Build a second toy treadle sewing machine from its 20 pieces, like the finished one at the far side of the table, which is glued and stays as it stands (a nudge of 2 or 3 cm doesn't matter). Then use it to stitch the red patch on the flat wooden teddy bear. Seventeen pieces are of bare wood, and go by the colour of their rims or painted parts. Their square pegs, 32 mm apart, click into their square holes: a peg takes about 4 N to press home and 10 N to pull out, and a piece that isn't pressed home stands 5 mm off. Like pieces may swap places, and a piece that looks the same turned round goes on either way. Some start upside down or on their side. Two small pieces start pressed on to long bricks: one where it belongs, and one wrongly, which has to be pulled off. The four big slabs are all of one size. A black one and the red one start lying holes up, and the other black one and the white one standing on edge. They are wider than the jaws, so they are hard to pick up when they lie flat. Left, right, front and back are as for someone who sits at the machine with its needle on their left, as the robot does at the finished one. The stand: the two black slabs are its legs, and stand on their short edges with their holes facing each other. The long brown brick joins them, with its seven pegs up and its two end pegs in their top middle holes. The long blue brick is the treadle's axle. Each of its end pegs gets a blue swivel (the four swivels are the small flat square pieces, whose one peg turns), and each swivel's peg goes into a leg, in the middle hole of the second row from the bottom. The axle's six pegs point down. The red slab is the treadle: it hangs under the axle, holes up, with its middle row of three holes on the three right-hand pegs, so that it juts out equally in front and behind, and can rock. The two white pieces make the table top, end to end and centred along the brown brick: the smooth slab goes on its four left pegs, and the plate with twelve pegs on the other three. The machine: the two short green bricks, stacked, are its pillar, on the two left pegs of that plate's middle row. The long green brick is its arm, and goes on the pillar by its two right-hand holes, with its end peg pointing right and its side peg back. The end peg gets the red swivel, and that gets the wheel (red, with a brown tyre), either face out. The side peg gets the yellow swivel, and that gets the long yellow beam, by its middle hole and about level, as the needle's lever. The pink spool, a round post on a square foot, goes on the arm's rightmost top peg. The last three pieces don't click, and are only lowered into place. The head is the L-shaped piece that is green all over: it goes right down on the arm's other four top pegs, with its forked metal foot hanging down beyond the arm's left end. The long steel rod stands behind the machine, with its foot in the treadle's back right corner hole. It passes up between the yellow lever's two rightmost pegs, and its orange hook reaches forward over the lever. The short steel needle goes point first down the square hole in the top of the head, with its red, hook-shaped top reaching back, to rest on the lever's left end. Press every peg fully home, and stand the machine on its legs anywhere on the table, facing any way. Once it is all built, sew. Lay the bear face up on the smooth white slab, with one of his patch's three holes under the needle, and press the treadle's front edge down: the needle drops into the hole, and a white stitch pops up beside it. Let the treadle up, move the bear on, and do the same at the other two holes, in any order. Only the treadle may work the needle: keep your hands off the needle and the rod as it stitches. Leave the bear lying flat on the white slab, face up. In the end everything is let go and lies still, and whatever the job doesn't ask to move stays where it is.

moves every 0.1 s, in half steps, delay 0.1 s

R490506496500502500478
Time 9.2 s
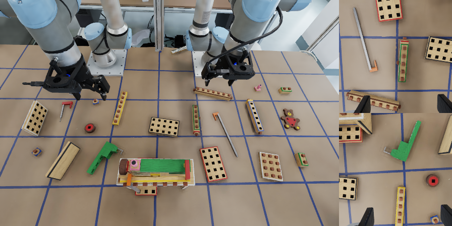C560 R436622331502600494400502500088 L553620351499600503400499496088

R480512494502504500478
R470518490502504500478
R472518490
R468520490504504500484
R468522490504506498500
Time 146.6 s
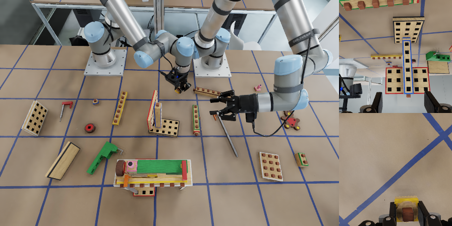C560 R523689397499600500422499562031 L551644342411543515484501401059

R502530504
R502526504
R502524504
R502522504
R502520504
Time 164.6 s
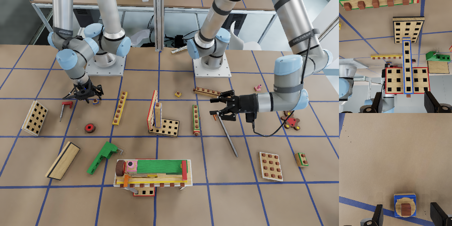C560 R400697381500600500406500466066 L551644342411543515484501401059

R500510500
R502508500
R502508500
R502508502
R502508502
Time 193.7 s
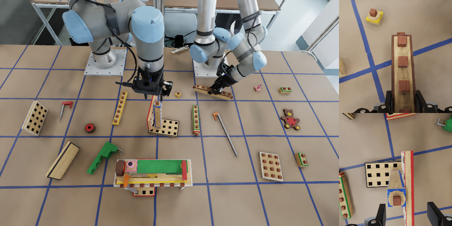C560 R490632343501600500401500515059 L570689398451587509533509594032

R454482502 L490490486488512502490
R452486504 L490490486488512502490
R450488504 L492490486488514502490
R450488504 L492490486486514502490
R458490502 L494492488488512502490
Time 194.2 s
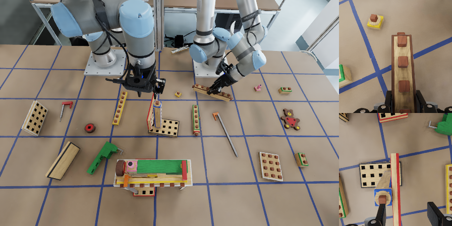C560 R483630343501600500401501515059 L568688396451587506539515591032

R458492502 L494492486488512502490
R456494502 L492492486488512502490
R454494504 L492492486488512502490
R452494504 L492492486488512502490
R450494504 L492492486486512502490
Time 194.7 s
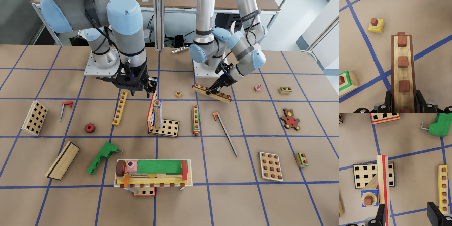C560 R477629343501600500401501515059 L567687395450586504543521588032

R450494504 L490492486486512502490
R448494504 L490492486486512502490
R456496504 L492492488488512502490
R456496504 L492492488490512502490
R456496504 L492494488488512502490
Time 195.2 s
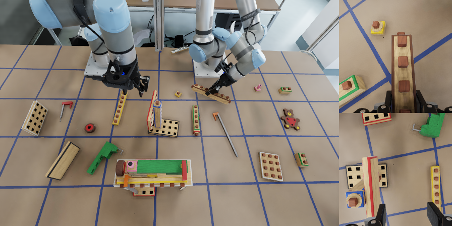C560 R470628343501600500401501515059 L565686393449586502549527583032

R454496504 L492492486488512502490
R452496502 L490492486488512502490
R450496502 L490492486488512502490
R450496502 L490492484486512502490
R448496504 L490492484486514502490
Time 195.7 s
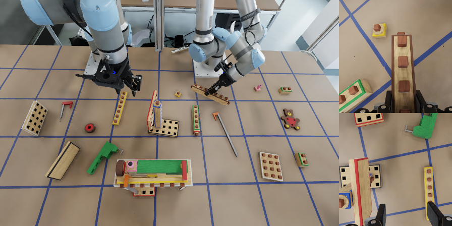C560 R463628344501600500401501515059 L564685391448585500553533578032

R456496504 L492494486488512502490
R456496504 L492494486488512502490
R456496504 L492494486488512502490
R454496504 L492494486488512502490
R452496504 L490494486488512502490
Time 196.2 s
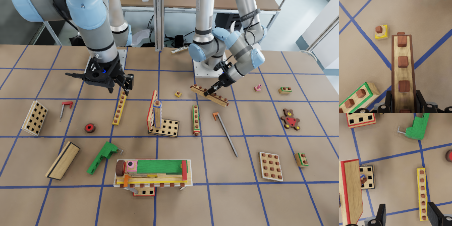C560 R457627344501600500401501515059 L562684389447585498557538573032

R450496504 L490494486488512502490
R450496504 L490492486488512502490
R448496504 L490492486488514502490
R456496504 L492494488488512502490
R456496504 L492494486488512502490
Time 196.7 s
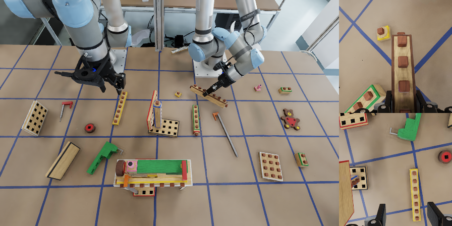C560 R449626344501600500401501515059 L560683387446584496562543566032

R456496504 L492494486488512502490
R454496504 L492494486488512502490
R452496504 L490494486488512502490
R450496504 L490494486488512502490
R450496504 L490494486486512502490
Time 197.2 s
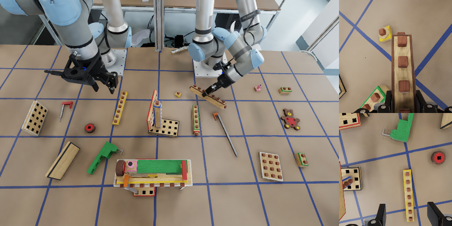C560 R442626345501600500401501515059 L559683386444583494565548559032

R450496504 L490492486486514502490
R456496502 L492494486488512502490
R456496502 L492494488488512502490
R456496502 L492494486488512502490
R454496504 L492494486488512502490
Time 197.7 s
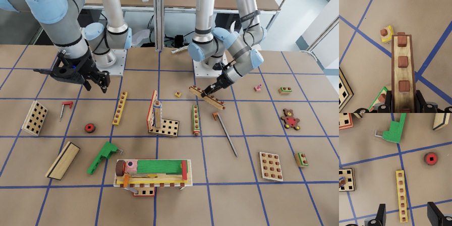C560 R435625345501600500401501515059 L557682384443582493568552552032

R452496504 L490494486488512502490
R452496504 L490494486488512502490
R450496504 L490494486488512502490
R450496504 L490492484488514502490
R456498504 L492494486488512502490
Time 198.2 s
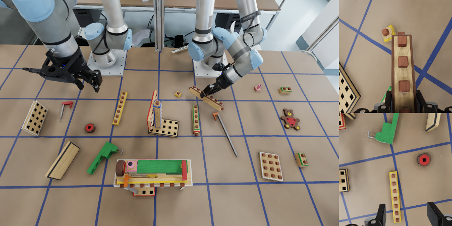C560 R429625345501600500401501515059 L556681382442581491570555545032

R456498504 L492494486488512502490
R456498504 L492494486488512502490
R454496504 L490494486488512502490
R452496504 L490494486488512502490
R452496504 L490492486488512502490
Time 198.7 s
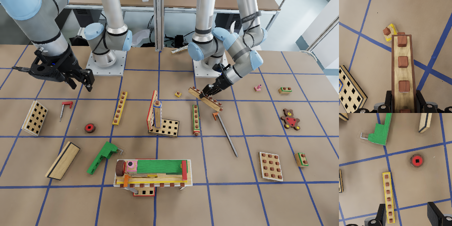C560 R421624346501600500401501515059 L554680380440579490572559536032

R450496504 L490492486488512502490
R450496504 L490492486486514502490
R458496504 L492494486488512502490
R458496504 L492494486488512502490
R458496504 L492494486488512502490
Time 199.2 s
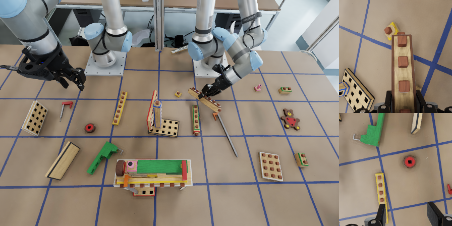C560 R414623346501600500401501515059 L553679379438578489574562527032

R454496504 L492494486488512502490
R452496504 L490494486488512502490
R450496504 L490494486488512502490
R450496504 L490494486488512502490
R450496504 L490494486488512504490
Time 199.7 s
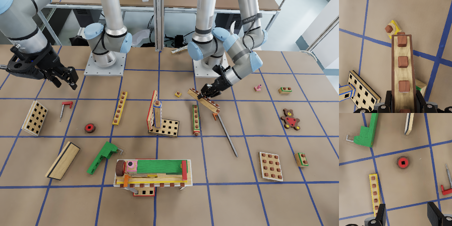C560 R407623346501600500401501515059 L551679377437577488574564519032

R458498504 L492494486488512502490
R458498504 L492494486488512502490
R456498504 L492494486488512502490
R454496504 L490494486488512502490
R452496504 L490494486488512502490
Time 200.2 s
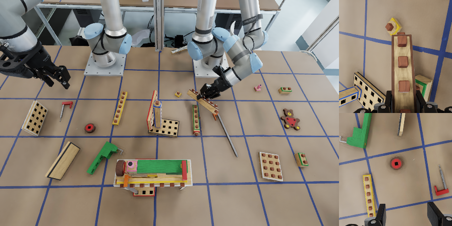C560 R400622347501600500401501515059 L549678375435575488574566510032

R452496504 L490494486488512502490
R450494504 L490492486486514502490
R450494504 L490492486486514502490
R456494502 L492494486488512502490
R458494502 L492494486488512502490
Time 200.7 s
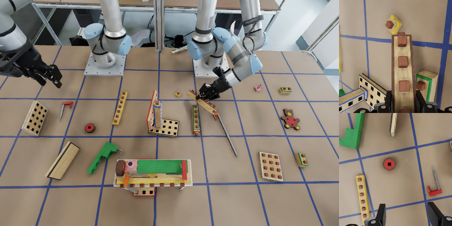C560 R393622347501600500401501515059 L548677373433573487574567501032

R456494502 L492494486488512502490
R454494502 L490494486488512502490
R452496502 L490494486488512502490
R452496502 L490494486488512502490
R450496502 L490494486488512502490
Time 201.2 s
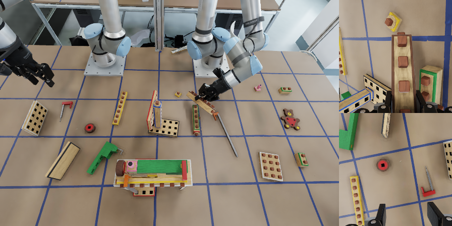C560 R387621348501600500401501515059 L546676371432572487573568493032

R450496502 L490494486488512502490
R456496502 L492494488488512502490
R456496502 L492494486488512502490
R456496502 L492494486488512502490
R454496502 L490494486488512502490
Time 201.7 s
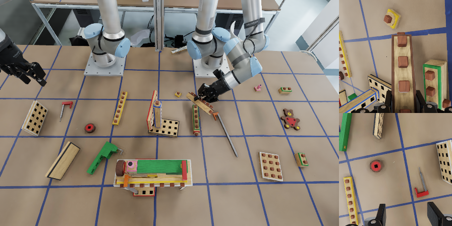C560 R380621348501600500401501515059 L545675370430570487572568485032

R452496504 L490494486488512502490
R452496504 L490492486488512504490
R450496504 L490492486486512504490
R450496502 L490492486486514504490
R456496502 L490494488488512502490
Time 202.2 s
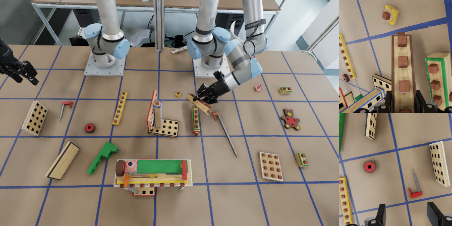C560 R373620348501600500401501515059 L543674368428568487569568475032

R456496502 L490494488488512502490
R456496502 L490494488490512502490
R454496502 L490494486488512502490
R452496502 L490494486488512502490
R452496502 L490494486488512502490
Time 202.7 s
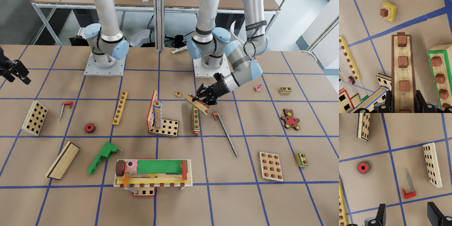C560 R367620349501600500401501515059 L542674366427567487567567467032

R450496502 L490494486488512502490
R450496502 L490494486488512502490
R456498502 L492494486488512502490
R456498502 L492494486488512502490
R456496502 L492494488488512502490
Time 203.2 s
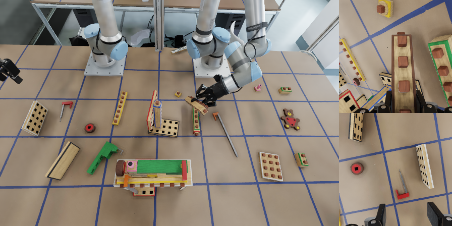C560 R359619349501600500401501515059 L540673364425565488563565458032

R454496504 L490494486488512502490
R452496504 L490494486488512502490
R452496504 L490494486488512502490
R450496502 L490494486488512502490
R450496502 L490494486488514502490
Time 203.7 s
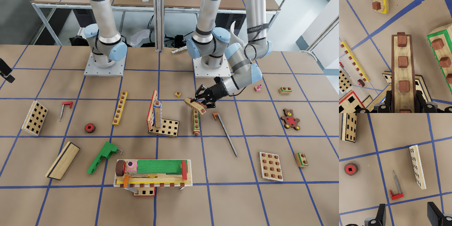C560 R352619349501600500401501515059 L538672363424564488560563451032

R456496502 L490494488490512502490
R468498502 L486492482484518504490
R480498502 L480490478478522506490
R490500502 L478488474474526506490
R494500500 L476486470470530506490
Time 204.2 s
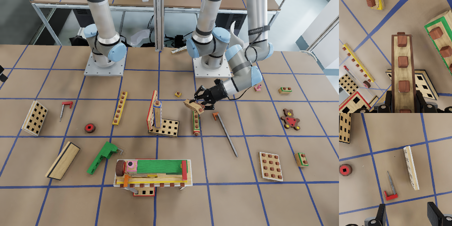C560 R347618350501600500401501515059 L536671360422561490554559440032

L474486468468532506490
L474486470470530506490
L474486468468532506490
L472486468468532506490
L474486468470530506490
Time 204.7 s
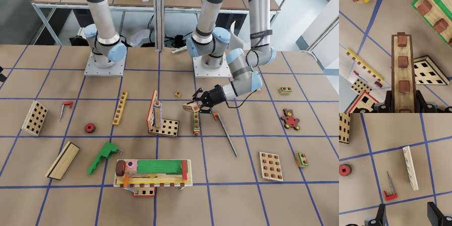C560 R346618350501600500401501515059 L532669356419558493542551425032

L472486468468532506490
L472486466468532506490
L474486468470532506490
L472486468468532506490
L472486468468534506490
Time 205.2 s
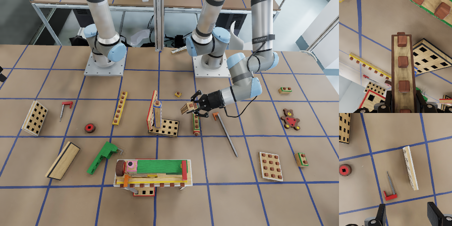C560 R346618350501600500401501515059 L528667351416554498526537411032

L474486470470530506490
L472488468468532506490
L474488468470530506490
L474488468470530506490
L480492476476524504490
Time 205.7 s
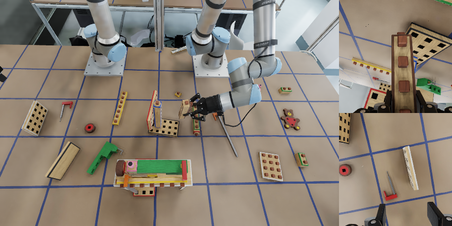C560 R346618350501600500401501515059 L524665347414552504509523403032

L480492478478522504490
L482494478480520504490
L482496478480520504490
L482496478480520504490
L484496480482518504490
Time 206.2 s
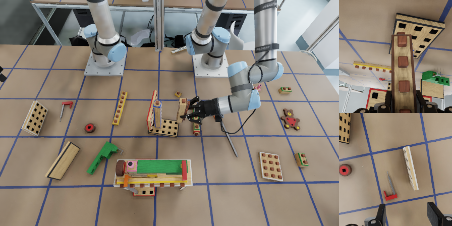C560 R346618350501600500401501515059 L521664343414550508498512401032

L488502484486514502490
L490506488490510502490
L492510490492508502490
L494512492494506502490
L496512492496506502490
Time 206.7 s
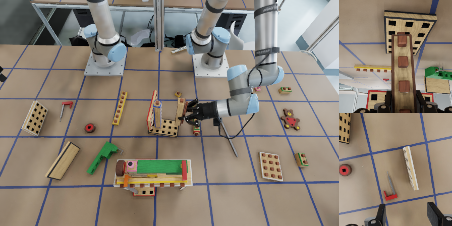C560 R346618350501600500401501515059 L519664342414550510491505401032

L496512492
L496512492496504500490
L496512494
L498510494
L498510494
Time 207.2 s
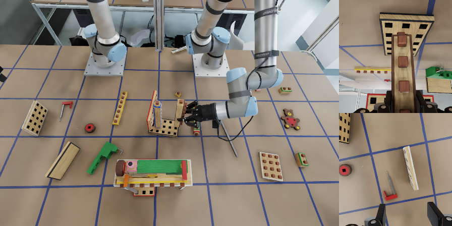C560 R346618350501600500401501515059 L518666341414550511489503401032

L498508496498502500490
L498508496
L498508496498504500490
L498508496
L498508496496504500490
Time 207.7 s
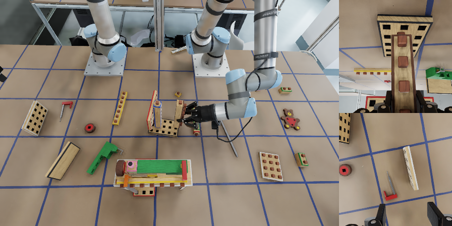C560 R346618350501600500401501515059 L518667340414550511489503401032

L498508496
L498508496
L498508494
L500508496
L500506496
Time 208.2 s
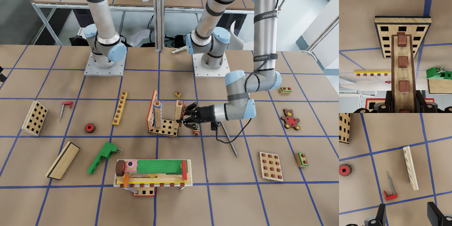C560 R346618350501600500401501515059 L517668340414550512487501401032

L500504496
hold
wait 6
L500502502500502502490
L500504502
L500506502
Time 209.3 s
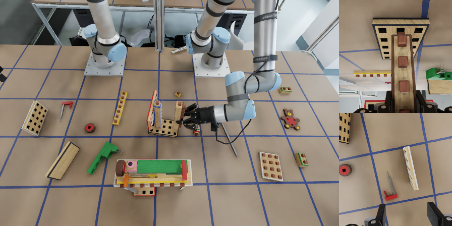C560 R346618350501600500401501515059 L517669339414550512487501401032

L500506500
L500504500
hold
hold
hold
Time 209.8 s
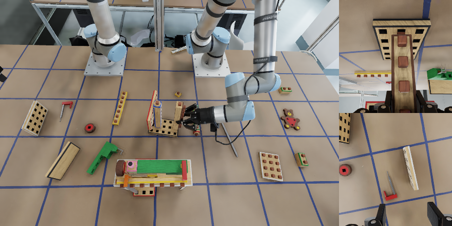C560 R346618350501600500401501515059 L517670339414549513486501401032

hold
L500502498
hold
L500504498
L500504498
L500506500
L500506500
L500506500
L500506500
L500506500
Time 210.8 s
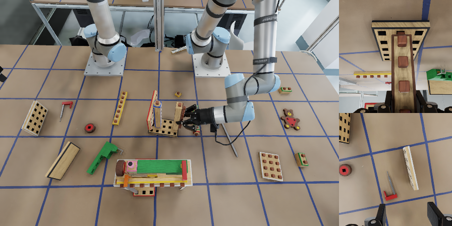C560 R346618350501600500401501515059 L517671339414549512486501401032

L500506500
L500506502
L500508502
L500506502
L500504502
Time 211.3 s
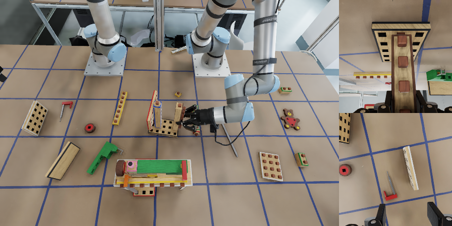C560 R346618350501600500401501515059 L517671339414549512486501401032

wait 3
L500502500
L500504500
L500506500
L500508500
L500508500
L500508500
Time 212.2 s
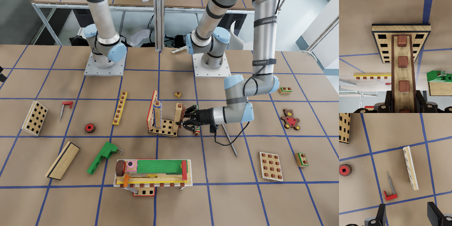C560 R346618350501600500401501515059 L517672339414549512486501401032

L500508500
L500508500
L500506500
L500504500
hold
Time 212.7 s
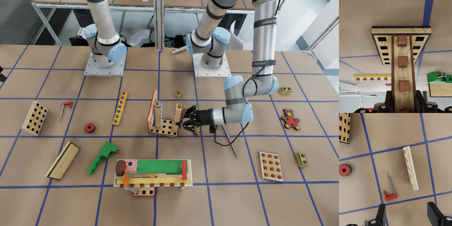C560 R346618350501600500401501515059 L517673339414549512486501401032

hold
hold
L500502500498500502527
L500502500498500502527
L500502500500500502527
L500502500500500500527
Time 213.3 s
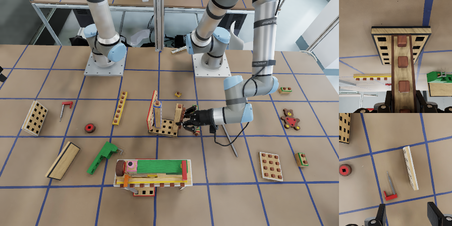C560 R346618350501600500401501515059 L517674339414549512486500401037

L500502500500500500522
L500500500500500500507
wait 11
L510494498
L520488496
L530482496
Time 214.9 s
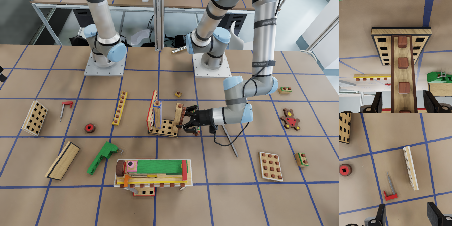C560 R346618350501600500401501515059 L518674339414549512486501401059

L534478494
L556450492
L574426488
L582390488500500500491
L582362488500500500491
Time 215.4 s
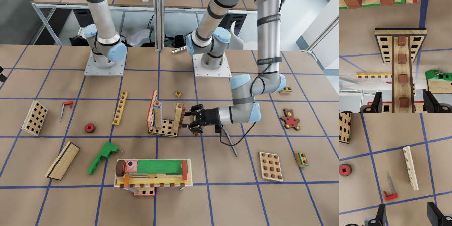C560 R346618350501600500401501515059 L525667338413549512486501401059

L576340490496502498491
L556372494
L550364496494504496500
L546362496482512490500
L548350496472518482500
